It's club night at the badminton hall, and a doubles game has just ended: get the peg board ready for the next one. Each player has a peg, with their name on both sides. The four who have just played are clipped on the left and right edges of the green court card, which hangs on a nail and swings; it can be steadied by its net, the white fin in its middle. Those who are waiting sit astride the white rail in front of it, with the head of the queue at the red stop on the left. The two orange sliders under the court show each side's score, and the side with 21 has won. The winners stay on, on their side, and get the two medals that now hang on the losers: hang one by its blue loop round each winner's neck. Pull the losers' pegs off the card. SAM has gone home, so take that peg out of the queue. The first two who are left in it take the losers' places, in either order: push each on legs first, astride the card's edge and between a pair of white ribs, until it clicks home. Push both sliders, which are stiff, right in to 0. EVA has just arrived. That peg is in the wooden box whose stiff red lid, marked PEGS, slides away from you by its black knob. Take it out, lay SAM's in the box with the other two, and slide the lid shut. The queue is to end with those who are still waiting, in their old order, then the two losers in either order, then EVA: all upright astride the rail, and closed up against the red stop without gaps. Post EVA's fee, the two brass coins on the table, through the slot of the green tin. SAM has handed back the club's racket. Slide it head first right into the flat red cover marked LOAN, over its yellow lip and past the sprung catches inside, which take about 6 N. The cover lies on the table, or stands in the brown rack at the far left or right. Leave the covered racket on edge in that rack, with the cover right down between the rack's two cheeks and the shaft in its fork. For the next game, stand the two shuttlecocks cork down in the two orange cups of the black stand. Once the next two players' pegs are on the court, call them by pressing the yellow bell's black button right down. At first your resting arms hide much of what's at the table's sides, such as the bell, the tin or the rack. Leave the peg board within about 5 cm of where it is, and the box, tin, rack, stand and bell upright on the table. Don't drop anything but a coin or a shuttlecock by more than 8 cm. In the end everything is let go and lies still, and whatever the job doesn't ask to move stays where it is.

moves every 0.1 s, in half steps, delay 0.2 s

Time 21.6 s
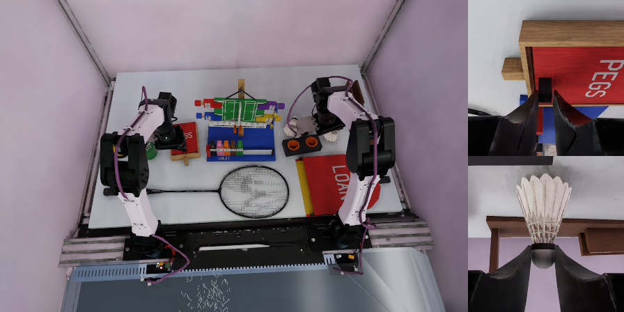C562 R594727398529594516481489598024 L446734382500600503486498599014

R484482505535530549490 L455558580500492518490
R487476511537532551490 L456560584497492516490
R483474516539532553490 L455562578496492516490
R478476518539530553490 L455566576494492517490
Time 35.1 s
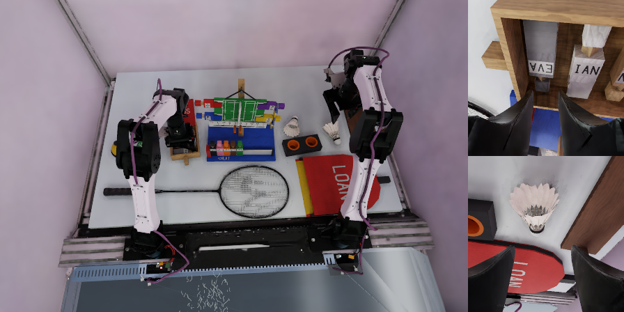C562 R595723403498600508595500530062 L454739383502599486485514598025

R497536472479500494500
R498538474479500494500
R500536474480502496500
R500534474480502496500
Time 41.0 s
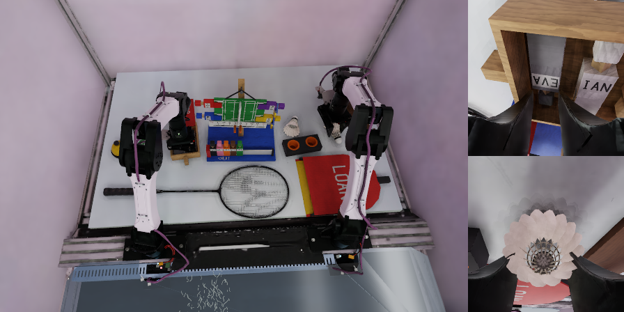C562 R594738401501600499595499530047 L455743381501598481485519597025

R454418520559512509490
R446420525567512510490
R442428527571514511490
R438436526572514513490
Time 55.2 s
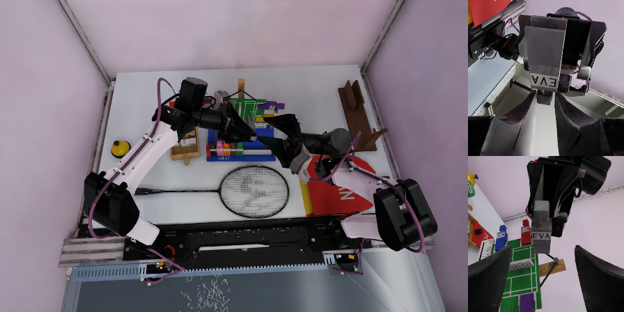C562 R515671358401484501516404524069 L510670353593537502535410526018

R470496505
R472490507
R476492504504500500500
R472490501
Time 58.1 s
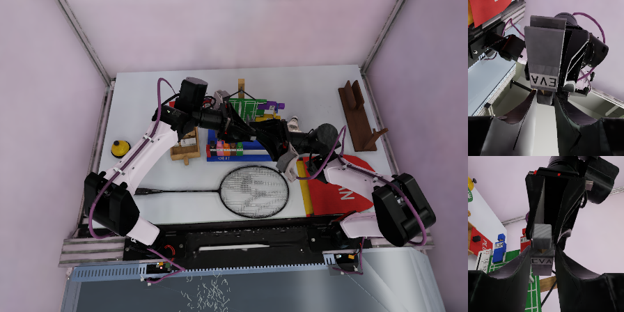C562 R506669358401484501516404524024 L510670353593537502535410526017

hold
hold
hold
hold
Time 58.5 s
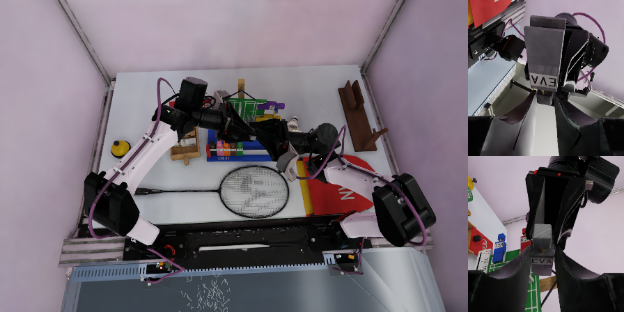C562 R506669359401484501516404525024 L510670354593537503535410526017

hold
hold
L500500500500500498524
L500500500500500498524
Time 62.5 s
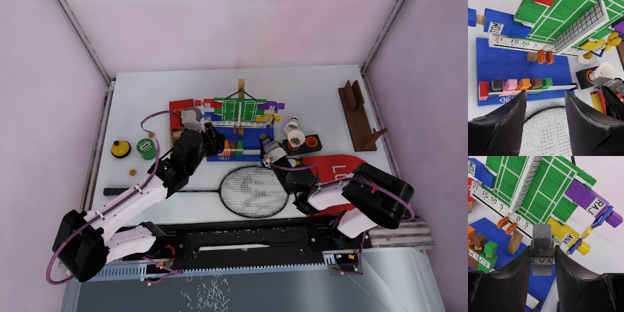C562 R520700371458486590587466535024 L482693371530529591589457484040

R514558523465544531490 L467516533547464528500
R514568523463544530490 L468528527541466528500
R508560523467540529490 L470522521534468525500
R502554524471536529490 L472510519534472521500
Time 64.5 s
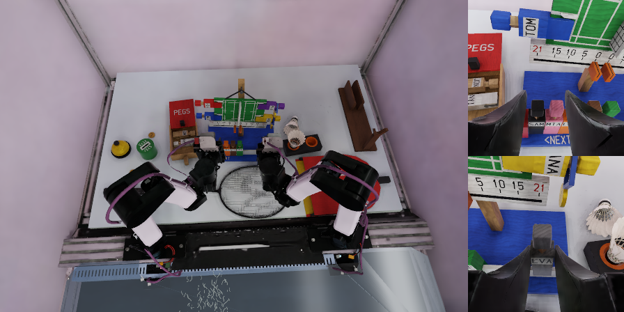C562 R524721380498510600600499502024 L477711379505502600600492495040

L488514505497492508500
L488514505497492508500
L490512505497494506500
L492508505498494504500
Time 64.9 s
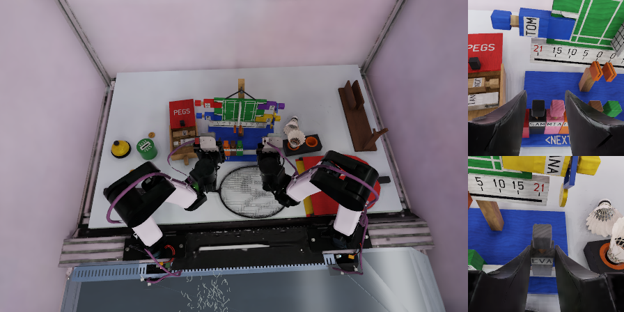C562 R524721380498510599600499502024 L476712379503503600600493497040

L496504504
hold
L502494504
L504492504
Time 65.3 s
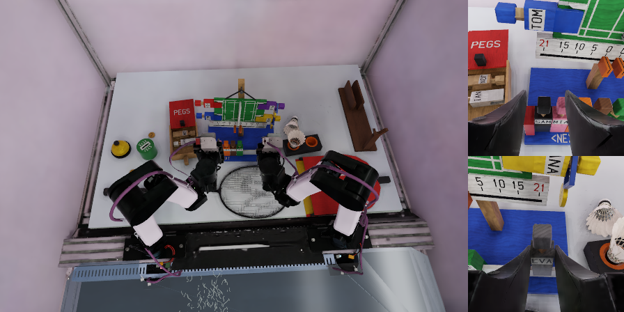C562 R524721380498510599600499502024 L475714379501504600600496499040

L504494502
hold
hold
hold
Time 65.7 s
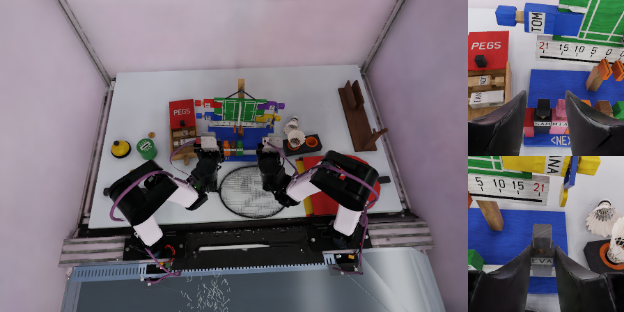C562 R524721380498510599600499502024 L475713380501503600600495499040

R500496500 L494500499500500500482
R500492500 L490500499500500500482
R500490502 L484500499500498500486
R500490502 L484500497
R500488502 L487500495
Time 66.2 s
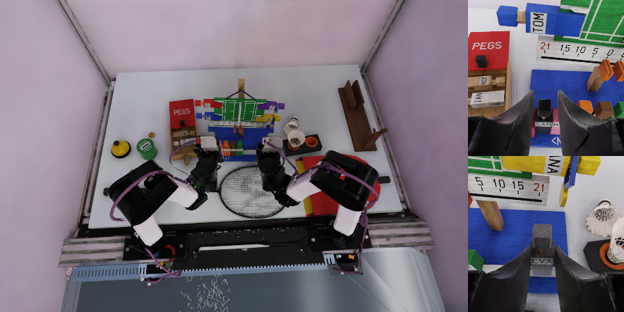C562 R524721380498510599600499502024 L474713380500503600600495500023

R500490500 L493500493
R500490500 L495500492
R500490500 L495500492
R500490500 L495500492
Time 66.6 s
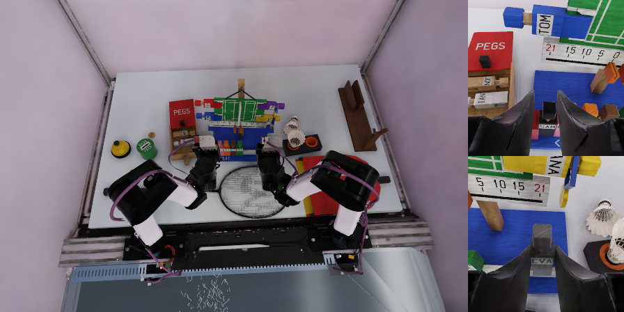C562 R523721380498510599600499502024 L474713381499503600600495501023

R500492502 L495500492
R500494502 L495504492
L498504496
L500504498
hold
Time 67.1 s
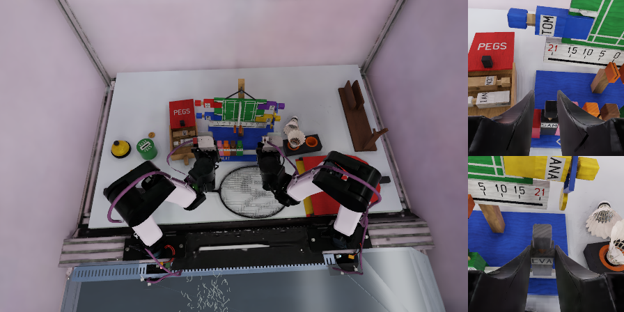C562 R523719380498510600600499502024 L473713380499503600600495501023

hold
R500508500500500498490 L514500499500504500500
R500514500498500496490 L524500498500506500500
R500520498497498494490 L524500498
R500526498495498492490 L520500498
R498534500497498494490 L518500500
R496542500498498496490 L516500501
R496540502 L514500501
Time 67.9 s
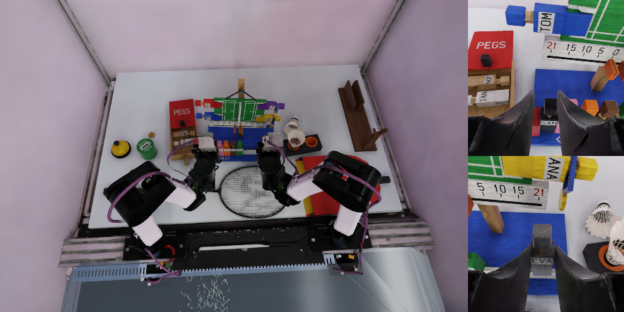C562 R524720380498510600600499502024 L473713379500503600600495500023

R496534500 L514500501
R496524500 L512500503
R496526500500498500490 L508500503
R498530498 L507498505
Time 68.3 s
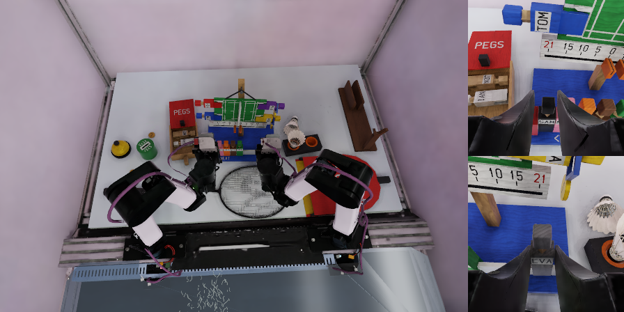C562 R523724380499511599600498502024 L474713379501503600600495499023

R498532498498498496490 L504498504
R498526498 L504498502
R498524498
R498520498
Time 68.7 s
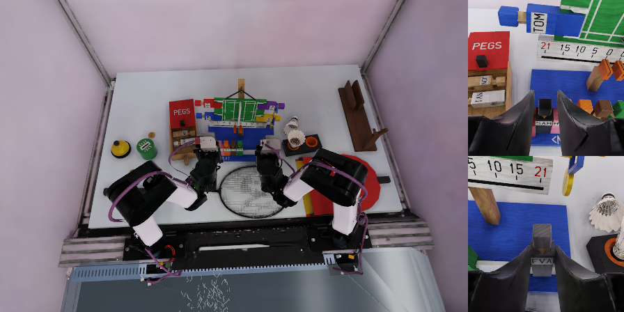C562 R523726381499511599600497502024 L475712380501503600600495499023

R498516498
R498516498
R498516498
R498514498
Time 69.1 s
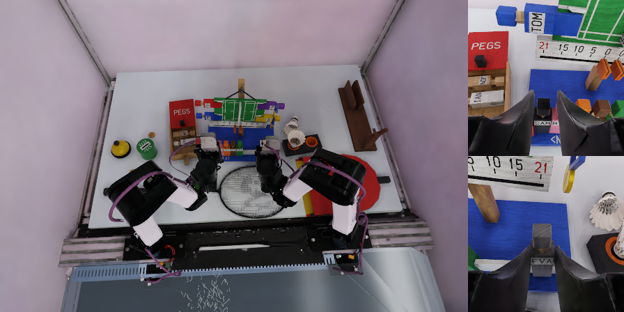C562 R523727381499511599600497502024 L475713379501503600600495499023

R498508498
R498508498
R498508498
R498508498
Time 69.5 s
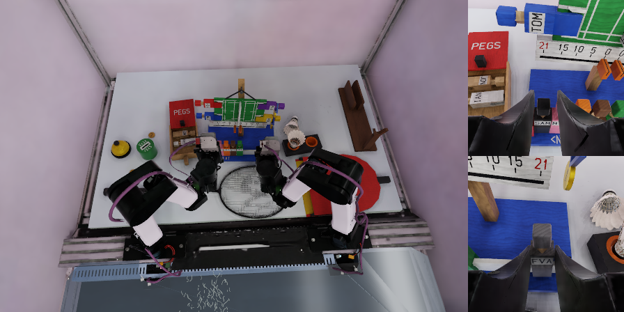C562 R523728381499511599600497501024 L475713379501503600600495499023

R498508498
R498508498
R498508498
R498508498
R498508498
R498508498
R500504498500498500514 L496500502
R500498500500500500510 L492500505
R500498500500500500509 L492500505
L494500503
R504494474498502498500 L496500502
R507490445495502494500 L496500502
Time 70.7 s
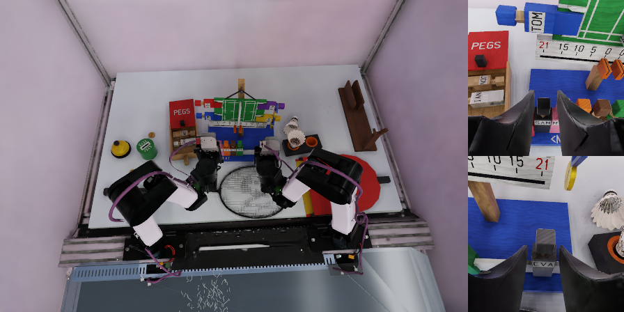C562 R523728381499511599600497502033 L475713379501503600600495499023

R523498426483504490500 L496500502
R542506412473506486500
R558506428467510489500
R569512443463512489500
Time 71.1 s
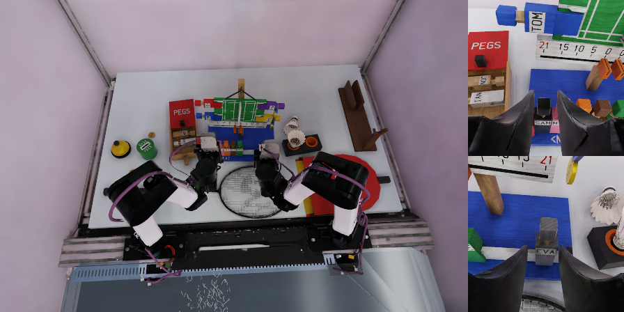C562 R522725374497514599600497504033 L475713380501503600600495499023

R574520453461512486500
R571518459459510486500
R560508470453506492500
R555494483450504501500
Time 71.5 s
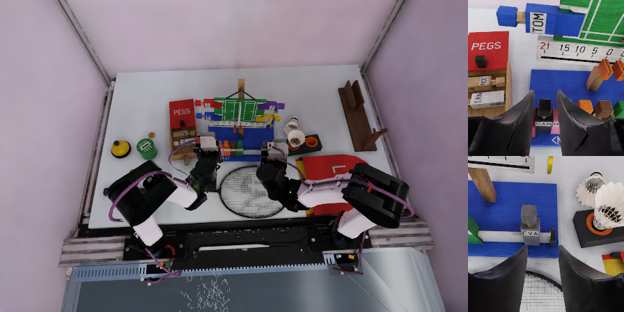C562 R530722367501530595600498500033 L475713380502503600600495499023

R560486502444504507500
R566486514441504512500
R569494526442506507500
R563502528446504505500
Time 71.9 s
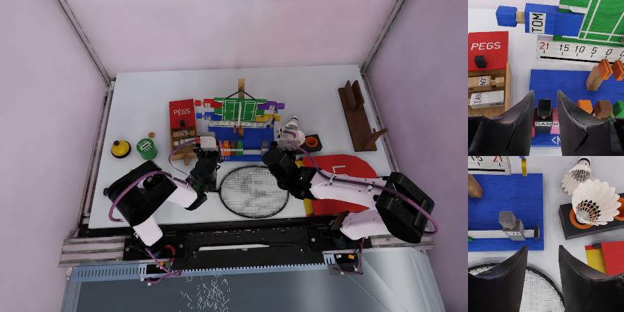C562 R539715373504548588600505493033 L475713380502503600600495499023

R555506529450500501500
R540514516458496498500
R538516523458498498500
R537516531458500498500
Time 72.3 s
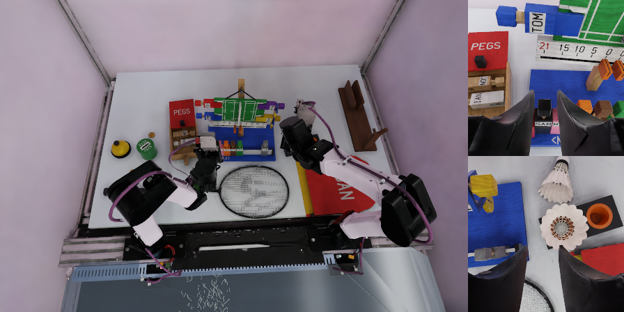C562 R548713381506564577599508486033 L475713380502503600600495499023

R543510548458506500500
R533510529466504499500
R526520526462502500500
R521530526456502500500
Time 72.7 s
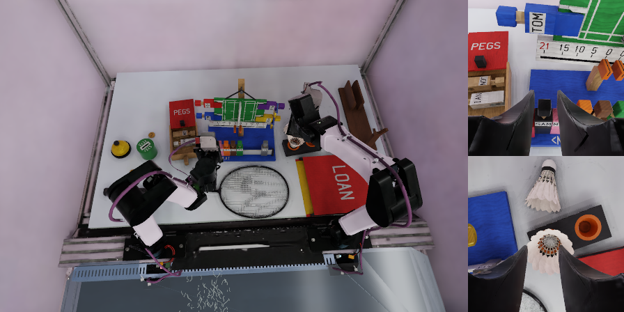C562 R553713391509574566597508479033 L475713380502503600600495499023

R521530536458504500500
R520540542458506500500
R513546533458506500500
R502544542460504502500
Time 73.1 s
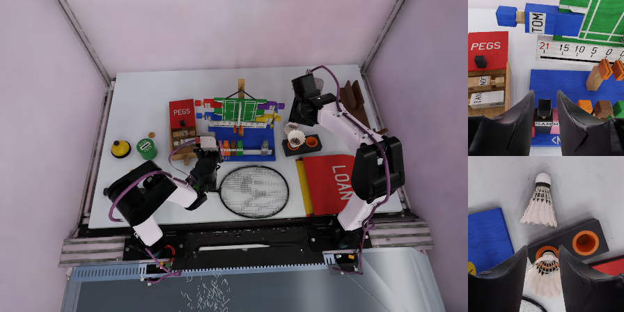C562 R556717402510584553596506474033 L475713380502503600600495499023

R502536526466504501500
R505540514472504501500
R508536501476504500500
R505532508480504500500
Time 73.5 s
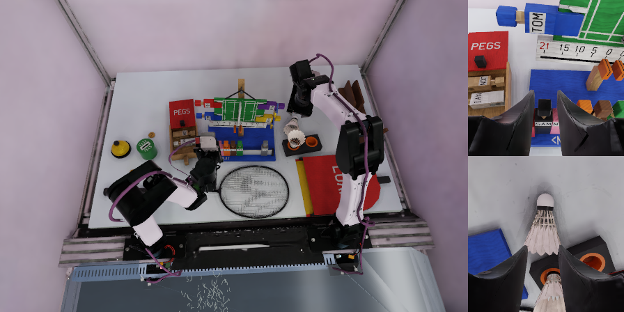C562 R555723411510590543596503471033 L475713380502503600600495499023

R505532510484504499500
R506528503484504499500
R506522497486504499500
R506514495488504501500
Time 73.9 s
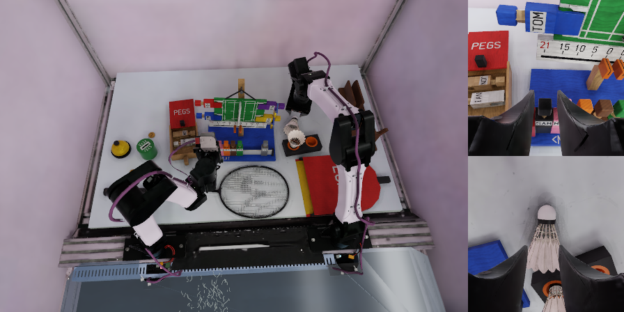C562 R555728415510592538595502470033 L475713380502503600600495499023

R505512493490504501500
R507516489490502501500
R507518489490502499500
R505520491490502499500
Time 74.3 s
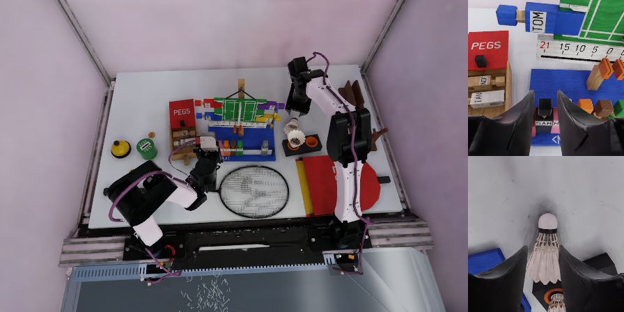C562 R556730417510592537595502470033 L475713380502503600600495499023

R505514491492502499500
R505506489492502499500
R505500487494502499500
R505498487494502501500
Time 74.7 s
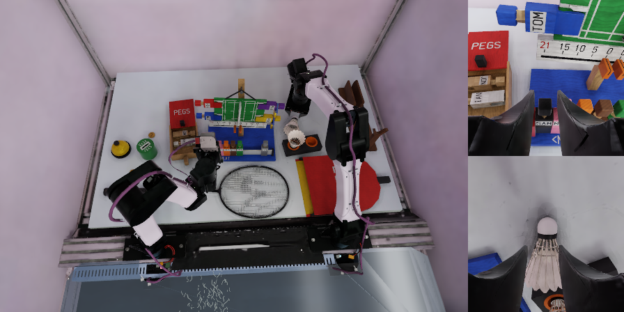C562 R556733417510593536595502469033 L475713380502503600600495499023

R505500486494502499500
R505500486494502499500
R505500486494502499500
R503500488
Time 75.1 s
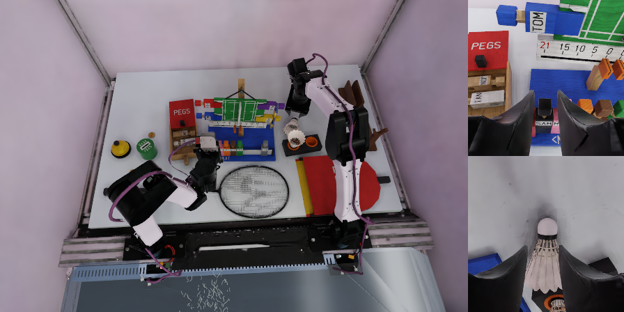C562 R556732417510593536595502469033 L475713380502503600600495499023

R503498492
R502498498
hold
R500496502
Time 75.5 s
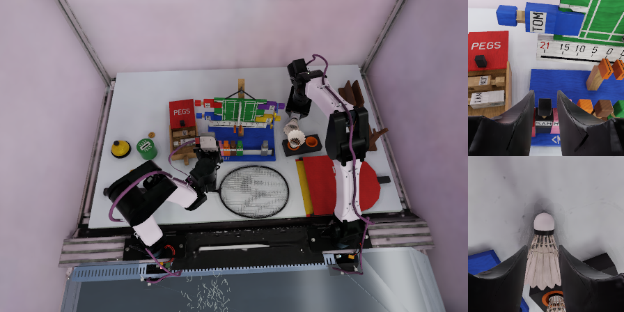C562 R556733415511594533595500469033 L475713380502503600600495499023

hold
hold
hold
R501512510502500500517 L500510500498498502500
R502524518504500502517 L500522500494498505500
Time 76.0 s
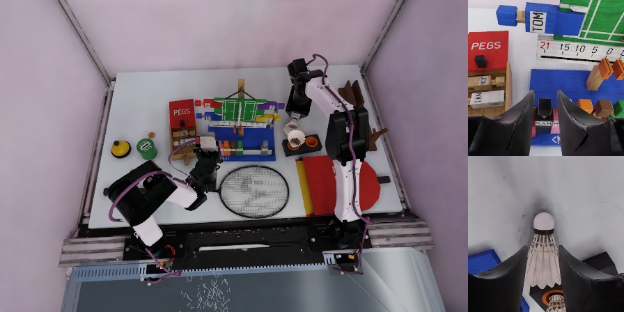C562 R556732416511594533595500468035 L475713380502503600600495499023

R504534520504500502513 L500534500493498507500
R504540522 L500544500491498511500
R501542514 L500550498489498511500
R499540508 L500542498491498509500
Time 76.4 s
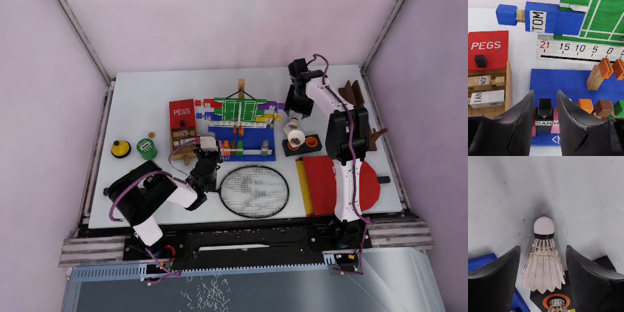C562 R557734418510593535595502467050 L475715380502505600600497499023

R498540504498496500500 L500526498495498507500
R500540502 L500520498496500504500
R502542500496496498500 L500516498
R502544498494498499500 L500516498
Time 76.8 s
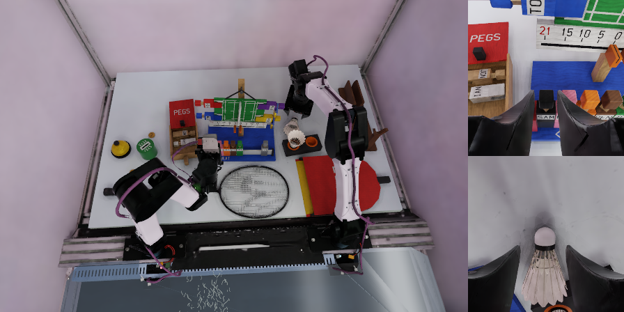C562 R557736419510593536594502467050 L475718380501507600600499499023

R502542498494496499500 L500516500
R502536498 L500516500
R500526500 L500514500
R500518500 L502510500
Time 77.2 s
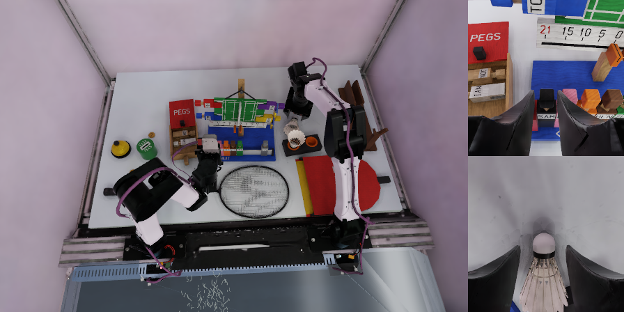C562 R558740419511594533594501467050 L475719380501507600600500499023

R498516500
R498516500
R498516500
R500516498
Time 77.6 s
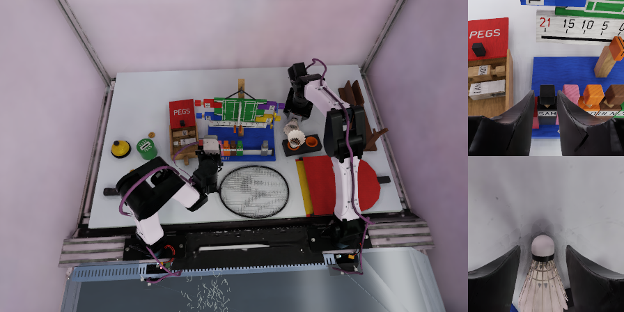C562 R558740420511593534594501467050 L475720380501509600600501499023

R500516496
R499514494
R500508496
hold
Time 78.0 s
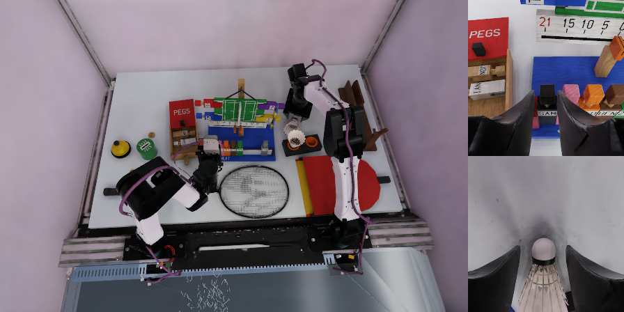C562 R558742419511594533595501468050 L475720380501509600600501499023

hold
hold
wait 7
R500498500500502500466 L500498500500498500478
R500496500500502500466 L500498500500498500478
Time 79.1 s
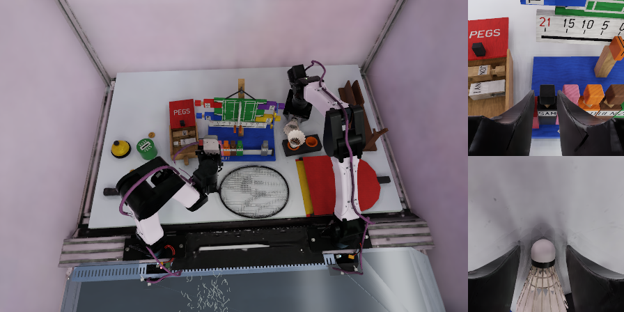C562 R558743419510594533595500469050 L475720380501508600600501499023

R500496500500502500475 L498498500498498500485
R500496500500502500494 L496500500498498500485
R500496500500502500494 L496500500498498500485
R500496500500500500493
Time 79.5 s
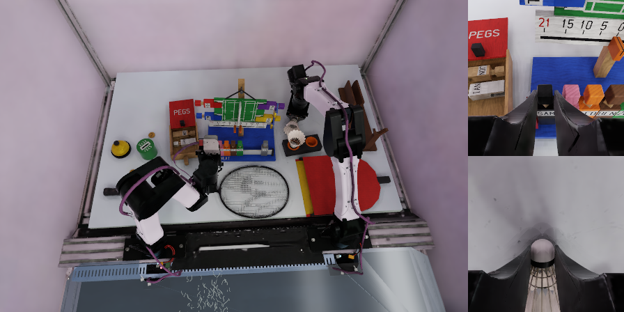C562 R558743419510594533595500469023 L475720380501508600600501499016

hold
R500496500500500500504
R504472496498502500500 L496490498496498504490
R507446491496506500490 L496482498493500507490
R522440494498522500490 L494470497493500509490
R536444499502538502504 L494458499495500509490
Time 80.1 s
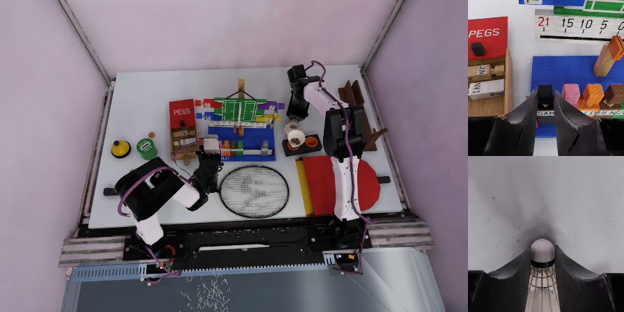C562 R558742418511594531595499469023 L475720379502510599600502498016

R556458493502552500500 L492454499495498511490
R569462490502560498500 L490452499493498513490
R572458493504562498490 L480464498488488501490
R568452500508560497504 L470474497485476487490
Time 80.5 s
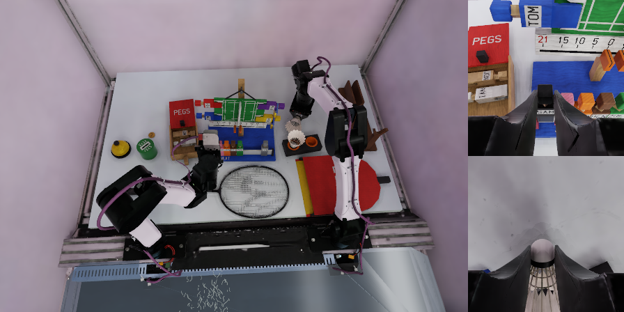C562 R564738417516595525586500448023 L475710379502512599600501498016

R564452500508558495500 L460496498478466478490
R564454500508556495500 L458512500473462470490
R566460498508556495490 L460520500471460467490
R568468498508556495490 L462522498471460465490
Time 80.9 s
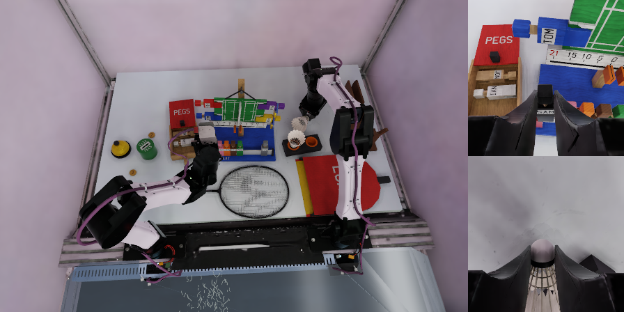C562 R573735417522595521569500427023 L470707379489521597599493513016

R572476493505558493504 L463522495473460464490
R570478496505556493500 L461522494473458464490
R568484496505556493500 L461522494473458464490
R568494494503556494490 L465522495473460464490
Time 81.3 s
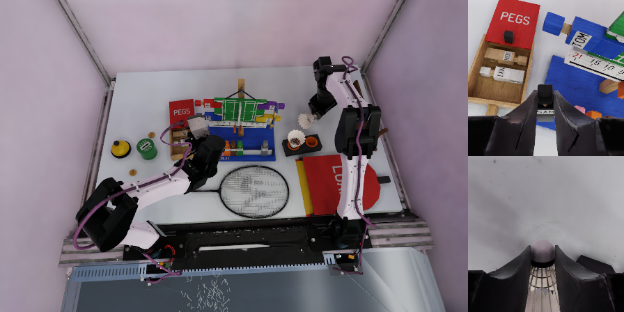C562 R582733416527595516547501412023 L465708379476536590593481533016

R568504494499554494490 L467528495471460465490
R568512496499550494504 L473538492467464465490
R556530499499538494500 L477544490465464465490
R544546496497528494500 L479544490464466463490
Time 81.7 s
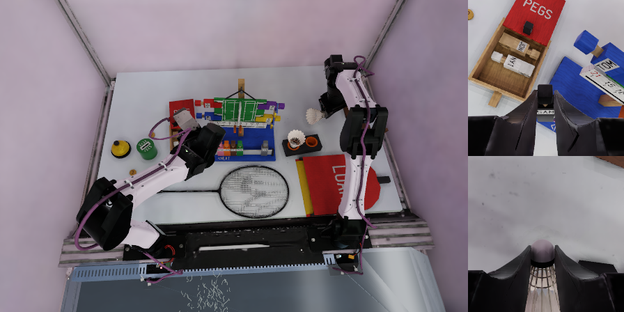C562 R591732417530595511524504403023 L459708380465549580580472553016

R526554494495518492490 L481542490466464463490
R513562491493510493504 L481540490466464463490
R509552489493506493500 L483538490466464463490
R509538493495502494500 L483538490466464461490
